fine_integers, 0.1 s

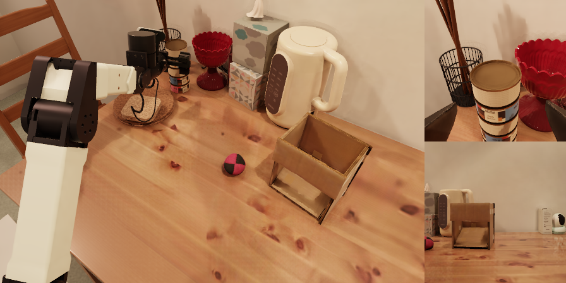R 632 252 166, 92 29 -27, 31 -95 0, 85. Camera 41 -284 622, 58 38 -72, 55 -83 0
63242,25201,16563,-23390,-3678,-17674,8548

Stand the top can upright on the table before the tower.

66683,26935,15563,-23497,-3714,-17579,8658
